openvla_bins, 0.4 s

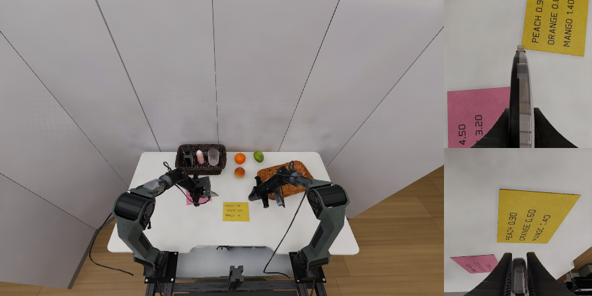R 153 254 924, -56 61 55, 14 73 -67, 12. L -90 235 921, 45 54 71, 11 76 -64, 15. Camera 972, -1 -64 -77

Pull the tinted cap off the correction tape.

120 127 126 128 128 128 0 168 139 113 128 138 120 0
